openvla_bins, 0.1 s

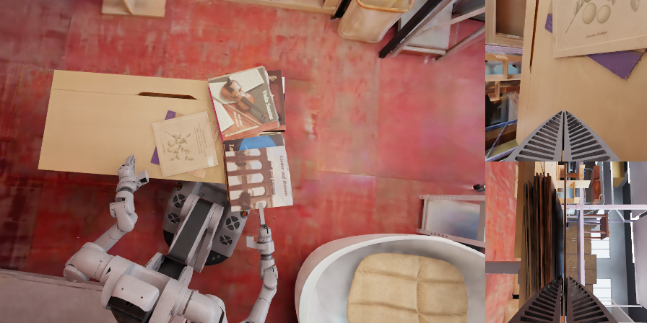R 92 226 1425, -10 -99 13, 0 -13 -99, 4. L -566 -25 1418, -18 -67 72, 15 71 69, 0. Camera 1520, 0 -12 -99

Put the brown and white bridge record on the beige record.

128 126 116 128 128 128 0 128 128 128 128 128 128 0
